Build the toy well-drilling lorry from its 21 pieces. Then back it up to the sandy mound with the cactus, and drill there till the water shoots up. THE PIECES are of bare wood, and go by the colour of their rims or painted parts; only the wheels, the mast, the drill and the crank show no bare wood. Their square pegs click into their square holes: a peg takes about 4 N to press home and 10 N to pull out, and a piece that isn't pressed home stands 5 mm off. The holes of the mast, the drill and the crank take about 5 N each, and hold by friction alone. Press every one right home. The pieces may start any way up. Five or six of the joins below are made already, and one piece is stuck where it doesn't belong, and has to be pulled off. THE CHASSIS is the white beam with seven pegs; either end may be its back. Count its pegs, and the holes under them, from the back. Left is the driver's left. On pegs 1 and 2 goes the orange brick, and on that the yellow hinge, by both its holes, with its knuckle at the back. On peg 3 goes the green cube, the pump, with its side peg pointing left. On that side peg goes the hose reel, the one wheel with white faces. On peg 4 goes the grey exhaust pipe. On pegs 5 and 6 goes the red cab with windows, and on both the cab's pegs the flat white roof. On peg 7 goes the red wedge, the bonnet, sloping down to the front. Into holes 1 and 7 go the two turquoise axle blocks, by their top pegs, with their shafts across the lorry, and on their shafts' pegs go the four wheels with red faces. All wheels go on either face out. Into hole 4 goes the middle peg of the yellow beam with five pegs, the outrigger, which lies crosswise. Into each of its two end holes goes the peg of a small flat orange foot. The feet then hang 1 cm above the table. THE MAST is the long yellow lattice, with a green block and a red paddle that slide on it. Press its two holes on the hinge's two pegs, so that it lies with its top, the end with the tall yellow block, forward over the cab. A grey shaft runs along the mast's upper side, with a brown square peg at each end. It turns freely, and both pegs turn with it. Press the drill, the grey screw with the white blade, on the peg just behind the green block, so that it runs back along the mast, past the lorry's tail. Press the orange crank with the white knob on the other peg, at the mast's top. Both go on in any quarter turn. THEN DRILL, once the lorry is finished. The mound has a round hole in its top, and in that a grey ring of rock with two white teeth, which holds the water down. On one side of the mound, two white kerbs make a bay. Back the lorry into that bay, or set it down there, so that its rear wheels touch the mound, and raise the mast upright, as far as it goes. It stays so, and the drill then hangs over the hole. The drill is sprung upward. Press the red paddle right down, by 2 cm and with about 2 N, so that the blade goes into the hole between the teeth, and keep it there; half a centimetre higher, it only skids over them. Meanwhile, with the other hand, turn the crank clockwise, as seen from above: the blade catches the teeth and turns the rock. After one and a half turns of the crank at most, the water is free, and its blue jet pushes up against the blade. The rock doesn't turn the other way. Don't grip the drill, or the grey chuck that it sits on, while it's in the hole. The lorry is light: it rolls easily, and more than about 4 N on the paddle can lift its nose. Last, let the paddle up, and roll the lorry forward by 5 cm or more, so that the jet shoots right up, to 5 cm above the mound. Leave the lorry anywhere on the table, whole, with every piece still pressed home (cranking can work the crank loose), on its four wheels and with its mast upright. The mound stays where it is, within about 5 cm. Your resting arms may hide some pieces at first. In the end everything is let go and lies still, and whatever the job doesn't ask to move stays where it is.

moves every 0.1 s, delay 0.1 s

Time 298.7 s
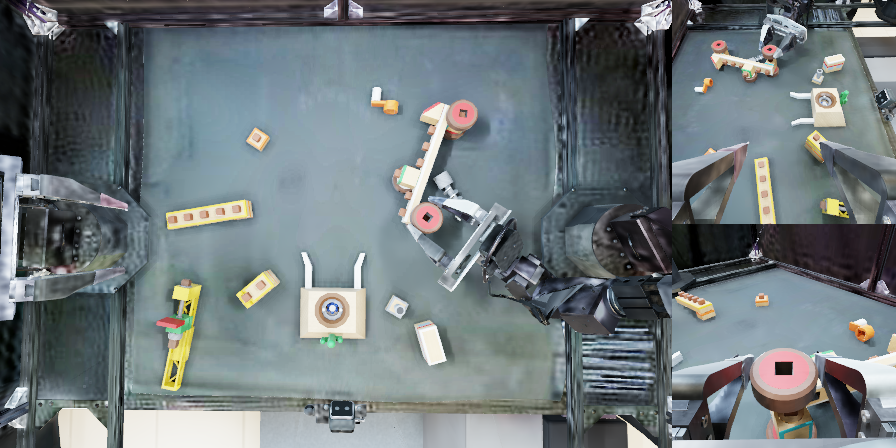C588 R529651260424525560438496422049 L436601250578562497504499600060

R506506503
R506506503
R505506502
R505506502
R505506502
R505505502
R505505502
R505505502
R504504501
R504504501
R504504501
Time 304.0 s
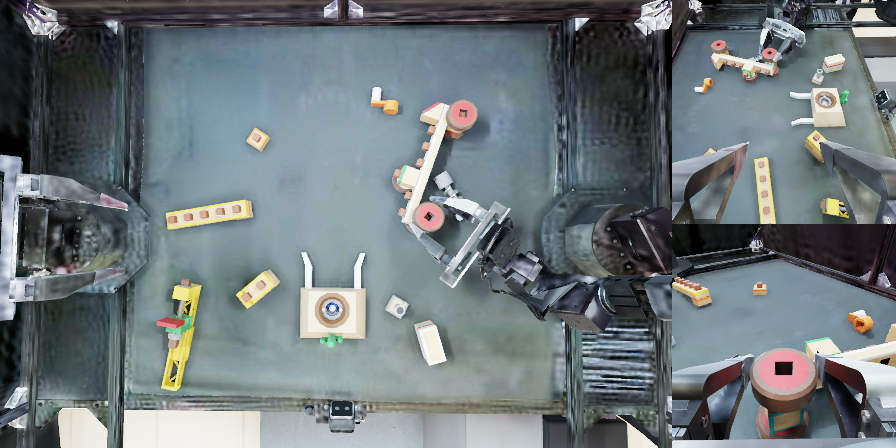C588 R531656260424527559439499421049 L436601250578562497504499600060

R498499499
R497499498
R497499499
R498500499
R497499499
R497499499
R498499499
R498499499
R498499499
R498499499
R498499499
R498499499
R498499499
R498500499
R498499499
R497499499
R498495500
R499493500500500502490
R497493498
R496495498
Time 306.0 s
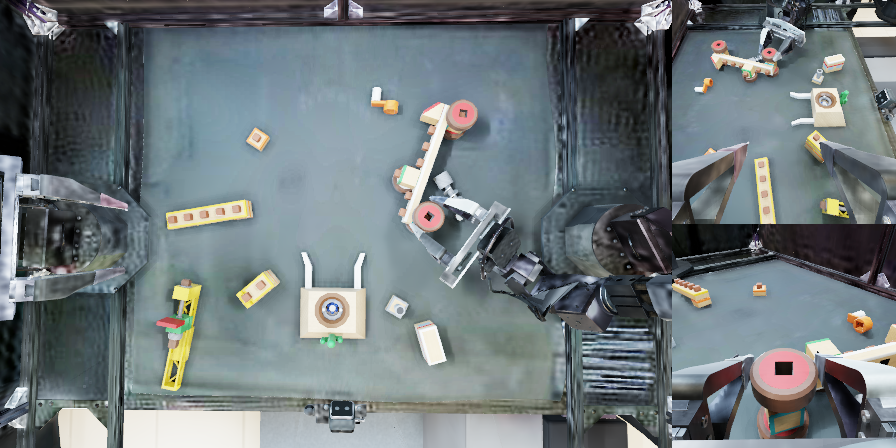C588 R531655260424527559439499421049 L436601250578562497504499600060

R497497498
R497499498
R497499498
R497499498
R497499498
R497499498
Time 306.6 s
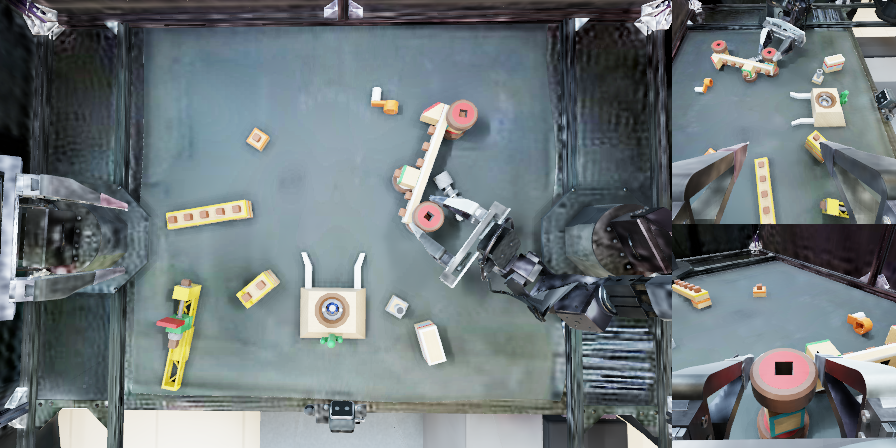C588 R531655260424526559439499421049 L436601250578562497504499600060

R498500498
R498500498
R497499498
R497499498
R497499498
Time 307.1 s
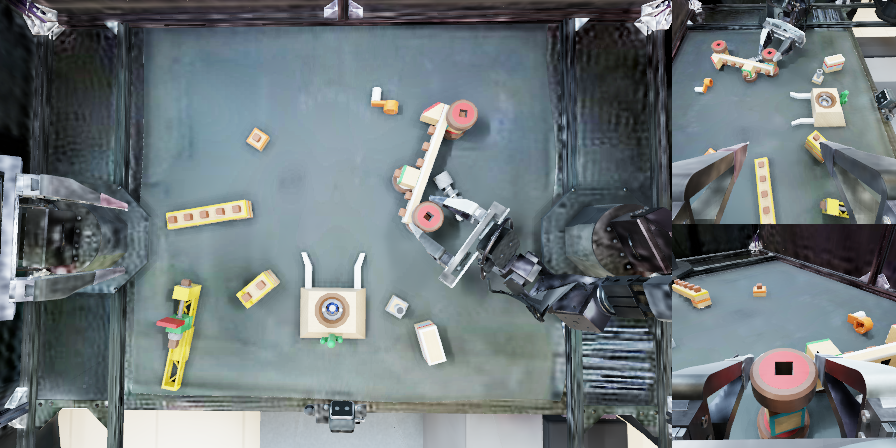C588 R531655260424526559439499421049 L436601250578562497504499600060

R497499498
R498499498
R498498498
R498498498
R498498498
R497498498
R497499498
R498498498
R498498498
R498498498
R498497497
R498497497499501500490
R498496497
R497496497
R497497497
R497498498
R498499497
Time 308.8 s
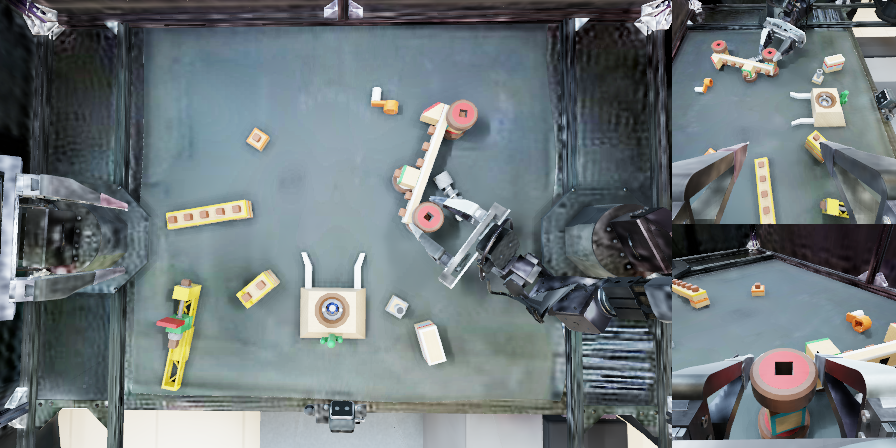C588 R531655260425527560438499422049 L436601250578562497504499600060

R497499498
R498499498
R497499497
R498500498
R497499497
R498499498
R497498498
R497498498
R497498497
R497499498
R497498498
R497499498
R498499498
R497498498
R497499498
R497502497
R497502497
R497502497
R497502497
R497502498
R498503498
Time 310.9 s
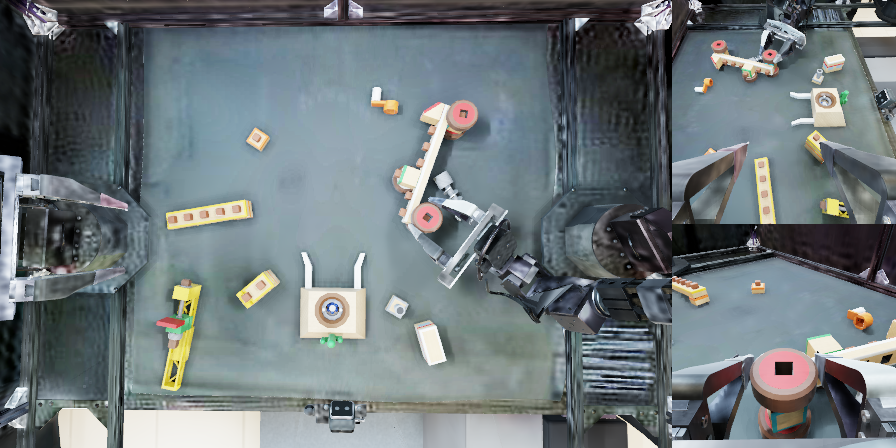C588 R531657260425527560438499422049 L436601250578562497504499600060

R499503499500500499490
R500503499
R501504499499500499490
R501505499
R500504499
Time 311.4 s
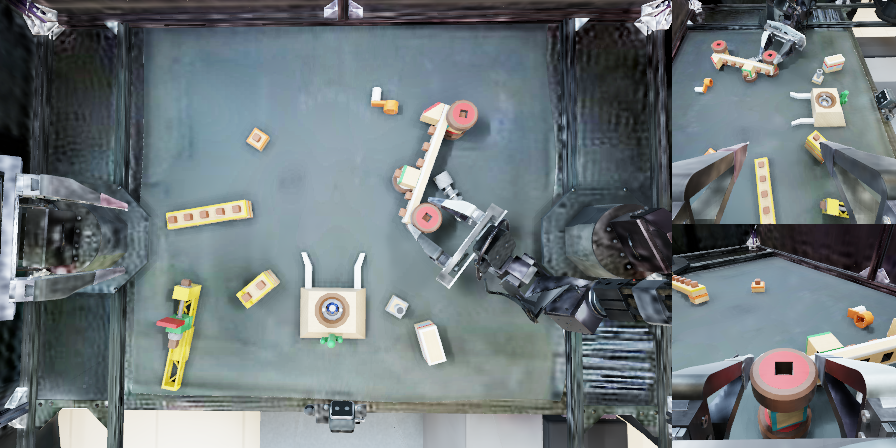C588 R531658260425527560438499422049 L436601250578562497504499600060

R501503500
R500503499
R500503499
R500503499
R500502499
R500502499
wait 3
R502504501499501498490
R504508502499501497490
R505510502499501497490
R506512503499502497490
R507512503498501495490
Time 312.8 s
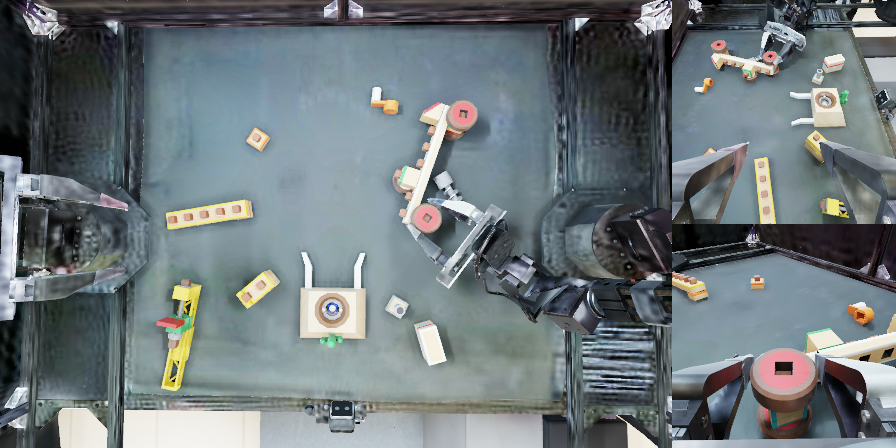C588 R531659260425528560437499422049 L436601250578562497504499600060

R508511504497501494490
R505511504497501497490
R503510504499501500490
R505510501501501496490
R508510498503500492490
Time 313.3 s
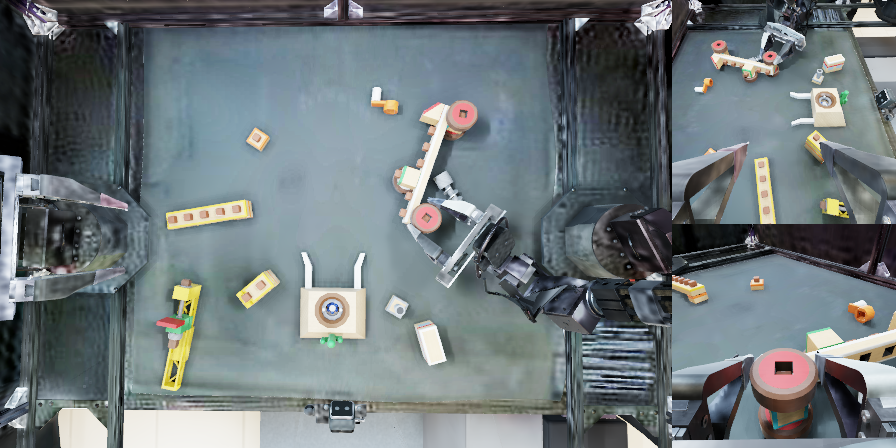C588 R531659260425528560437497422049 L436601250578562497504499600060

R506511499502501494490
R502510501501501499490
R504510502500500498490
R506510503498500495490
R503507502498499496490
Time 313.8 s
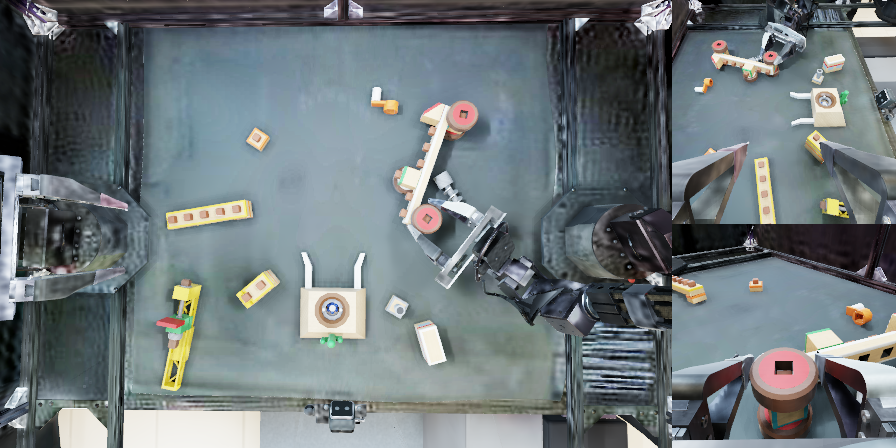C588 R531659260425526561436499423049 L436601250578562497504499600060

R499503500499498498490
R498500499
R498497499501498500490
R499498499
hold
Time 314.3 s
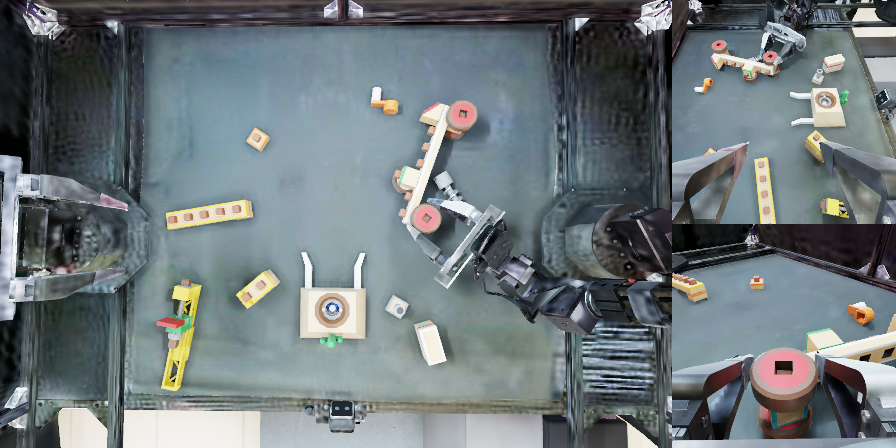C588 R531659260425528560437499422049 L436601250578562497504499600060

hold
hold
hold
hold
hold
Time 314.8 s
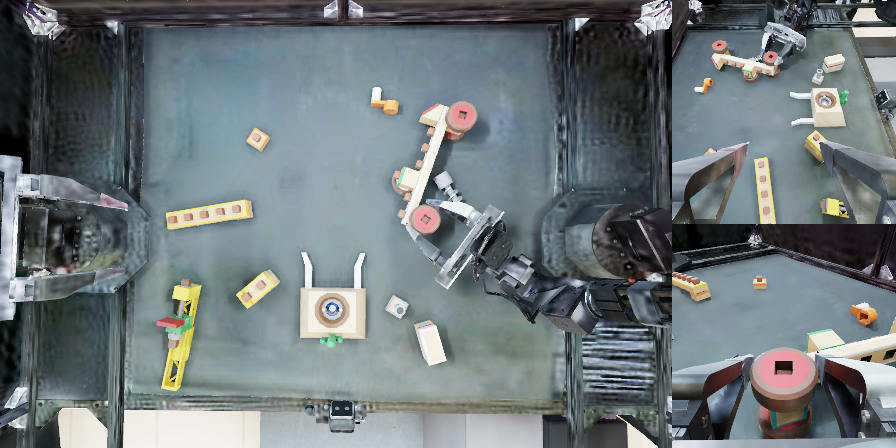C588 R530659259424528559438499421049 L436601250578562497504499600060

R500499500500500500514
R500499500500500500512
R500499501500501500511
hold
hold
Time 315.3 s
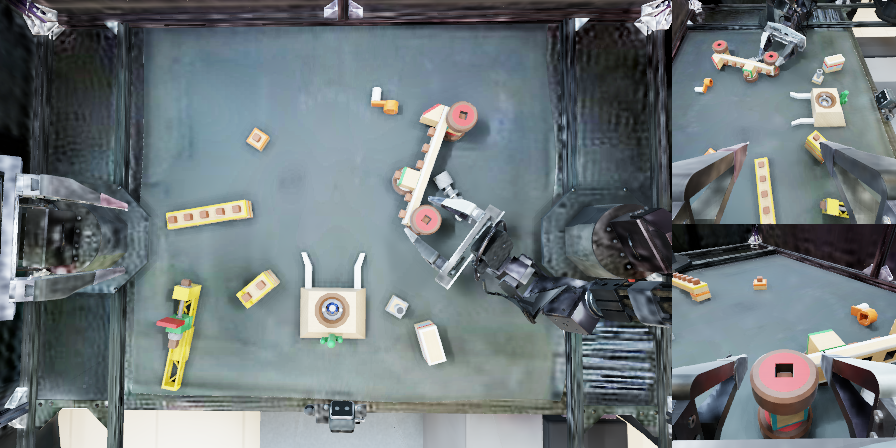C588 R530659259424528559438499421060 L436601250578562497504499600060

hold
hold
hold
hold
hold
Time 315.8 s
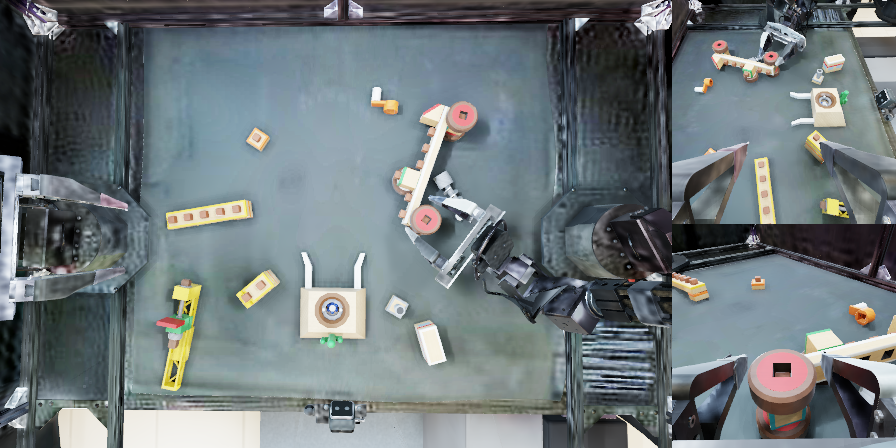C588 R531659260425528560438499422060 L436601250578562497504499600060

hold
R504492496
R508485491
R498478475491493501500 L504511501500499505492
R486476462483486502500 L508521504501498511492
R475470452478480504500 L512541507501497522494
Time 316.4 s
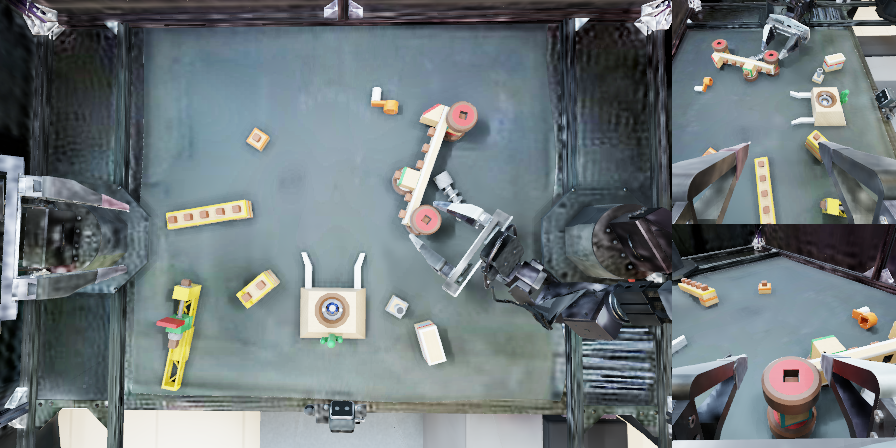C588 R531653255422530555441494420060 L437603250577564498504499600055

R467464445476475505500 L513557510501495529500
R467454444478472506500 L510564513501495533500
R470447447481472506500 L505567514500495535500
R479438452486471506500 L497568514499494536500
R488434455490470506500 L490565513498494536500
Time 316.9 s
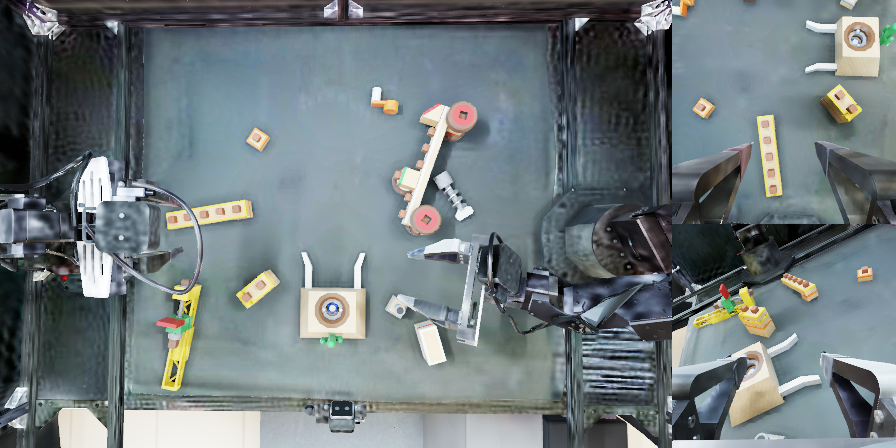C588 R520637233408536512475464410060 L441627254541591502498499600052

R502431464497471505500 L483562512498495536500
R512431472502471504500 L478559512497495536500
R525439486508475501500 L474553509496495534500
R534449499513479498500 L470548508496495533500
R542465519519489493500 L471540506496495529500
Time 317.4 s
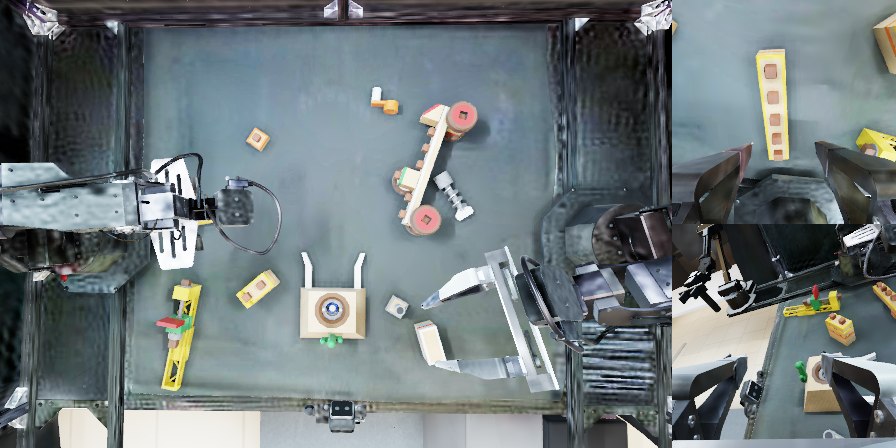C588 R526611221410533472515462409060 L434653259488599500490499600052

R547475532522495490500 L472535504496496525500
R548484544523503489500 L479528502497498515500
R547489550521509488500 L485523501499499507500
R542491546517511489500 L491513500
R537493541514512490500 L492506500
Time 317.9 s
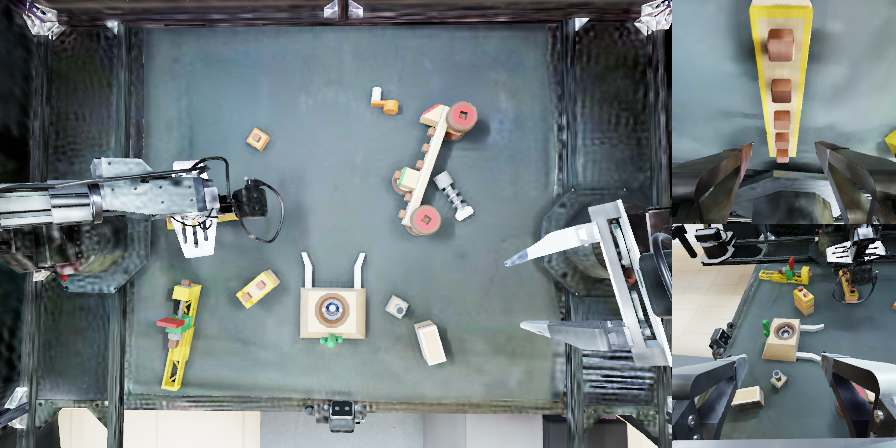C588 R547603236418554483513489401060 L427667260463593495487500599052

R528493532509511493500 L494501500
R521493524506510495500 L494500500
R510494515503507497500 L493499500
R502494506501503499500 L494499500
R497494501 L494499500
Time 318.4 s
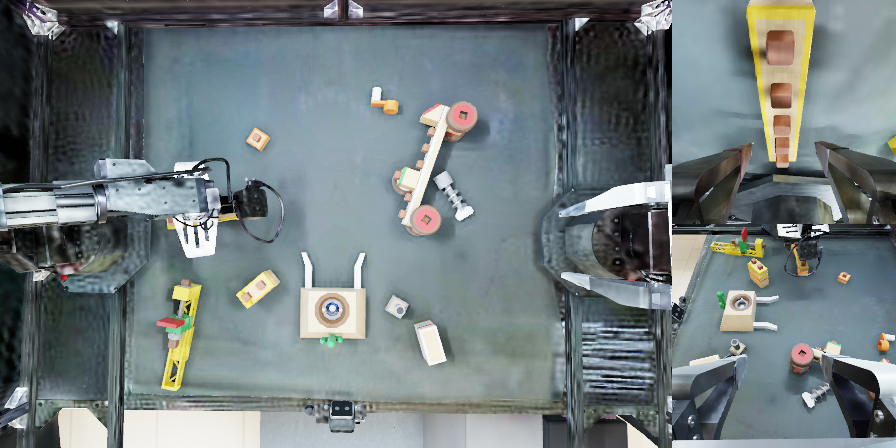C588 R559603247422563501499501400060 L427668260463593495487500599052

R496494500 L494499500
R496495500 L494499500
R496494500 L494499500
R496494500 L495498500
R496494500 L497498500
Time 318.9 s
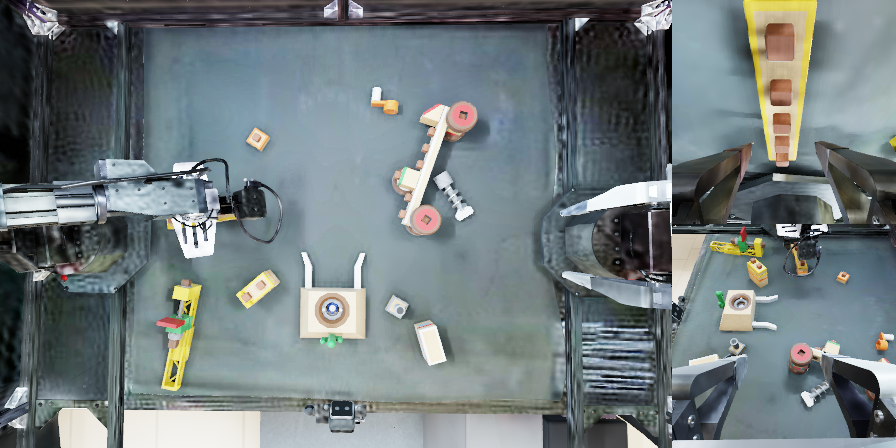C588 R559603247422563501499501400060 L426668260462592495487500599052

R496494500 L499498501
R496494500 L499498501
R496495500
R496494500 L500498500
R496494500
R496494500
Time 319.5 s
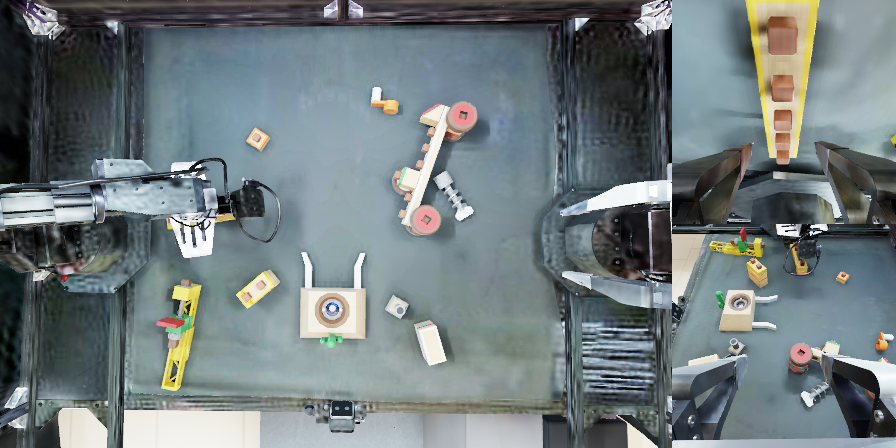C588 R559603248422563501499501400060 L425668260462592495486500599052

R496494500
R496494500
R496495500 L499504500
R496495500 L499509500
R496495500 L498512500
R496494500 L497514500
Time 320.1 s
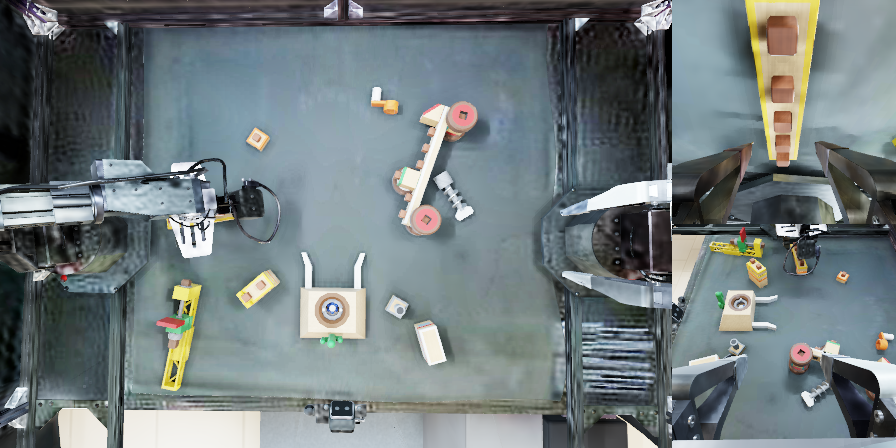C588 R559603248422563501499500400060 L425669260463593495486500599052

R496494500 L497515500
R496495500 L496516499
R496495500 L497511500
R496494500 L499506500
R496495500 L499504500499500502486
